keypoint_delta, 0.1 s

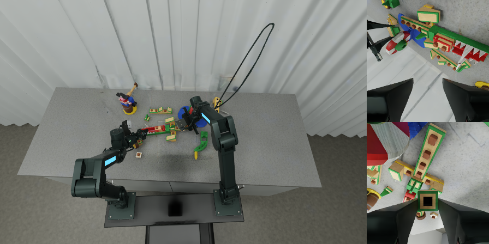R -3 1007 500, -51 86 0, 43 25 -87, 31. L -225 944 432, 49 53 69, -76 65 4, 48. Camera 1137, -1 89 46, 100 1 0

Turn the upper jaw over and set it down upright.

R506493507474479472441456490 L511514512559476490516433504
